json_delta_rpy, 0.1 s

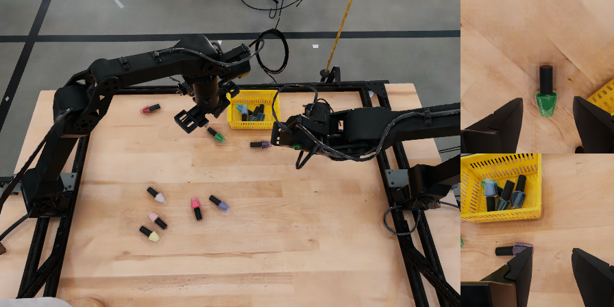R 146 -164 117, 59 19 -78, -1 -97 -24, 28. L 216 57 75, -1 0 -100, 68 -73 0, 36. Camera -197 13 742, 42 -1 -91, -2 -100 0

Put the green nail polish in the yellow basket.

{"right": {"grip": 0.36}, "left": {"position": {"x": 0.3, "y": -0.6, "z": -10.4}, "rotation": {"roll": -0.1, "pitch": -0.1, "yaw": 0.5}, "grip": 0.46}}
